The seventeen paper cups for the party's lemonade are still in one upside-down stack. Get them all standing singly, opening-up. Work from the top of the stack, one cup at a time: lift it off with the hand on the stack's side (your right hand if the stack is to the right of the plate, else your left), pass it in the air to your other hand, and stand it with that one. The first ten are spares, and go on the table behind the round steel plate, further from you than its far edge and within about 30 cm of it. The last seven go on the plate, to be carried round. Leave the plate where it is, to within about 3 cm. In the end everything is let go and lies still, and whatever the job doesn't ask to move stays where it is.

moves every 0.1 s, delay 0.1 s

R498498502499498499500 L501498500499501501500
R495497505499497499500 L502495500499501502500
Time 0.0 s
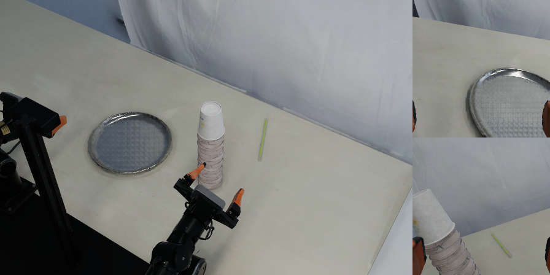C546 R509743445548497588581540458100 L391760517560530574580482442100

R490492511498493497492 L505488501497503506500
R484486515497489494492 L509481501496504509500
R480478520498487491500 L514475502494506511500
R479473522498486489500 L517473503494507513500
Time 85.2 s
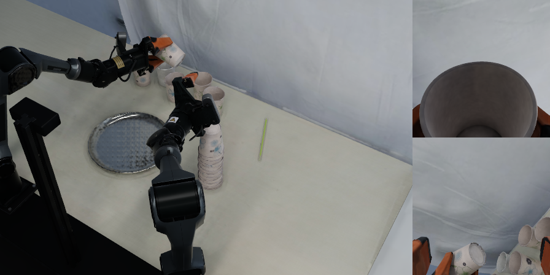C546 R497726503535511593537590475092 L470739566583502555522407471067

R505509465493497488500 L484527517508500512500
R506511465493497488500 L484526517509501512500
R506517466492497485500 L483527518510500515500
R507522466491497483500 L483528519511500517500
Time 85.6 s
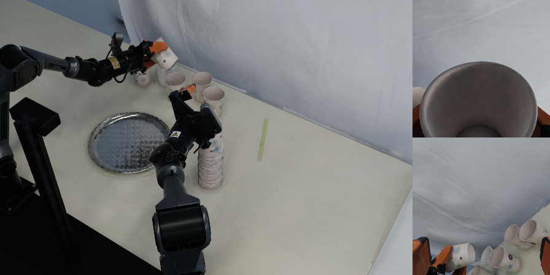C546 R497727492532511594550582473092 L465747573582509557534413464067

R507527469490496481500 L484528518512500519500
R506529475490495480500 L484527517513500520500
R504528482491495479500 L487523515513499520500
R503527486491495479500 L490519513514499520500
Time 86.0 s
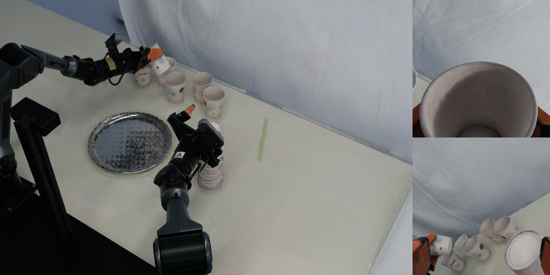C546 R499734482529514595568567469092 L459756579579519559552428454067

R503523490491495479500 L493516510514499520500
R503521492491495479500 L493514510513499520500
R503519494491495479500 L494513509513498519500
R503518495491495480500 L495511507512498519500
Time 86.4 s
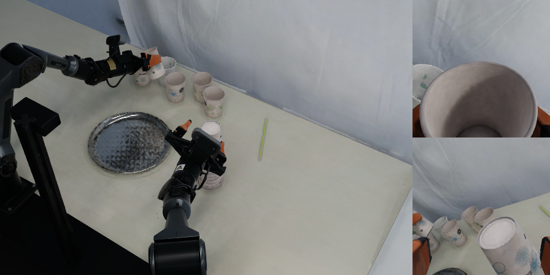C546 R499741479526516595583546469092 L456762582573528562567451444067

R503513496494497487500 L497507504508498512500
R503512497494497486500 L499506502508499512500
R503512498493497485500 L501506501509499513500
R503510498494498488500 L501505500508499511500
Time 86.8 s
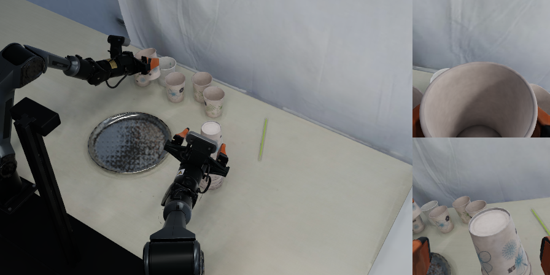C546 R499744478524518595591530472092 L454764585567533567574468441067

R503511498493498487500 L501505499508499513500
R503513498492497484500 L501505500509499515500
R504514499492497485500 L502506499510499515500
R503514499493498487500 L502507499508499512500
